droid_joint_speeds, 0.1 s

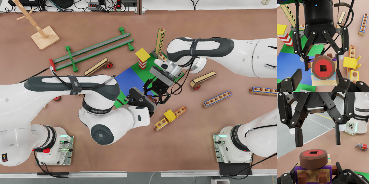R joints 36 4 12 -134 67 112 -132, 162 -30 228, -64 57 -51, 67 75 -1, 75. L joints -77 -11 -4 -142 56 149 -81, 144 -11 275, 49 -40 -78, -68 -73 -5, 70. Camera -87 15 1036, 35 1 -94, -1 -100 -1

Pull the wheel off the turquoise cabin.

[0.00, 0.00, 0.00, 0.00, 0.00, 0.00, 0.00, 0.59, 0.02, 0.06, 0.01, 0.03, 0.05, 0.03, -0.04, 0.20]
